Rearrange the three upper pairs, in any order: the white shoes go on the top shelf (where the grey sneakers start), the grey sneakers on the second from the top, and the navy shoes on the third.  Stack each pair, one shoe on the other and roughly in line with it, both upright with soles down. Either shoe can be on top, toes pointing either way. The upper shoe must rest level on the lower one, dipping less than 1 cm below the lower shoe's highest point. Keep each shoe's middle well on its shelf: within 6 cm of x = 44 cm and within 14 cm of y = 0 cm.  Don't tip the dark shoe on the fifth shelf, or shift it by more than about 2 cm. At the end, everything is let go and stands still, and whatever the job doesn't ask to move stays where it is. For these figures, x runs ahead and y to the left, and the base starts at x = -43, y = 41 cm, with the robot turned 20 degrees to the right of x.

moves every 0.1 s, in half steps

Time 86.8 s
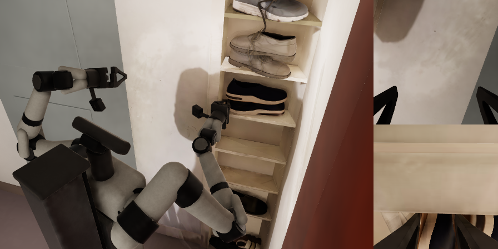C537 R539678520542504591501400504039e530705395 L437636499556536575417531547089e360688465

R505498509508500497500
R501492502517500492500
R498486497523500490500
R499484496523500490500
R500486497514500495500
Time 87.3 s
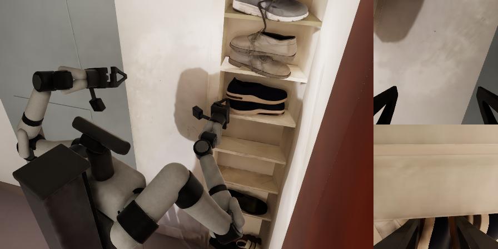C537 R539677520541490590496401491039e528707395 L437636499556536575417531547089e360688465

R502490499506500498500
R502492486
R502490473
R502490463
R505492461
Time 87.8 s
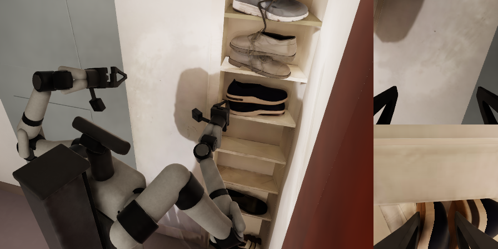C537 R539677516540489591496401490039e529708391 L437636499556536575417531547089e360688465

R506494458
R507492457
R506494462
R507494467
R507494480
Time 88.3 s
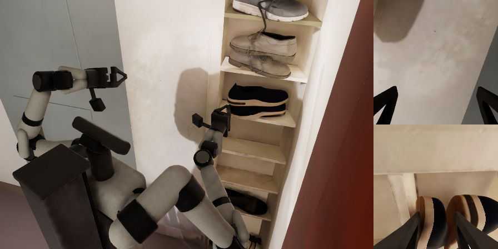C537 R539677508541489591495401490039e530709383 L437636499556536575417531547089e360688465

R505494491
R504502495503504500512
R502512496503502500512
R505516496502500499508e502498493
R505522496e504494489
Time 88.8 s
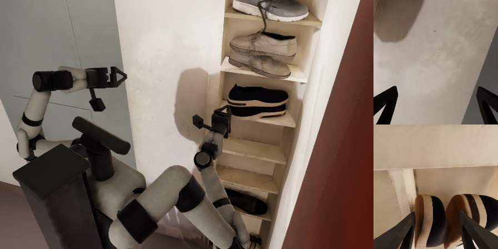C537 R539678507541487590495401489050e531708382 L437636499556536575417531547089e360688465

R511516501494492492500
R515504503493482488500
R528494504491476482500
R528496504490474480500
R522500503492480483500
